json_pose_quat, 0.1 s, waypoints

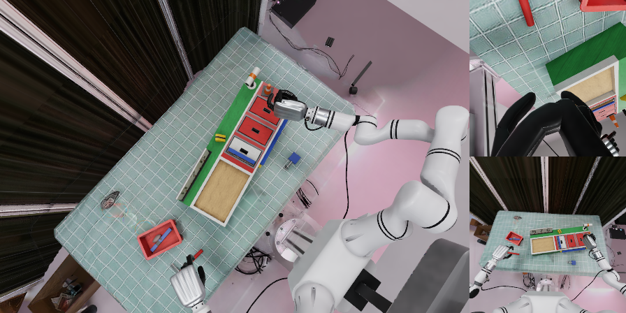R 468 -358 174, 56 -44 -71, 62 78 1, 42, tips -24 89 125, -44 122 152, -31 77 82, -45 76 74, -65 69 67. L 322 277 164, 7 -60 -80, 92 -27 29, 30, tips 19 95 118, 46 118 144, 39 79 96, 49 70 65, 58 73 48. Camera 351 26 1123, 10 -11 -99, -77 -63 -1
{"right": {"position": [0.468, -0.358, 0.174], "rotation": [0.363, 0.305, 0.871, -0.124], "gripper": 0.042, "thumb": [-0.024, 0.089, 0.125], "index": [-0.044, 0.122, 0.152], "middle": [-0.031, 0.077, 0.082], "ring": [-0.045, 0.076, 0.074], "little": [-0.065, 0.069, 0.067]}, "left": {"position": [0.322, 0.277, 0.164], "rotation": [0.282, 0.784, 0.534, -0.146], "gripper": 0.030, "thumb": [0.019, 0.095, 0.118], "index": [0.046, 0.118, 0.144], "middle": [0.039, 0.079, 0.096], "ring": [0.049, 0.070, 0.065], "little": [0.058, 0.073, 0.048]}}

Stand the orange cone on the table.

{"right": {"position": [0.492, -0.363, 0.163], "rotation": [0.363, 0.306, 0.871, -0.124], "gripper": 0.047, "thumb": [-0.024, 0.090, 0.124], "index": [-0.044, 0.120, 0.152]}, "left": {"rotation": [0.282, 0.785, 0.533, -0.145], "gripper": 0.034, "thumb": [0.019, 0.096, 0.116], "index": [0.046, 0.116, 0.143]}}
